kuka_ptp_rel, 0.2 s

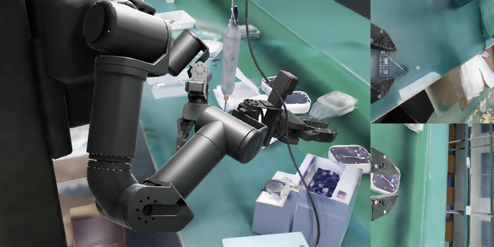R joints 22 -22 -7 -136 -34 34 -29, 477 -338 155, 93 -20 -30, -21 -98 0, 34. L joints -64 26 -96 -104 21 19 -54, 224 -115 32, -47 -50 -72, -73 68 1, 45. Camera -357 -933 754, 48 71 -51, 83 -56 0

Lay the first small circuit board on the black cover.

R: GRIP(33.6)
L: PTP_REL {A1 -1.23, A2 3.09, A3 2.93, A4 -2.87, A5 3.12, A6 4.22, A7 1.75}
L: GRIP(31.8)
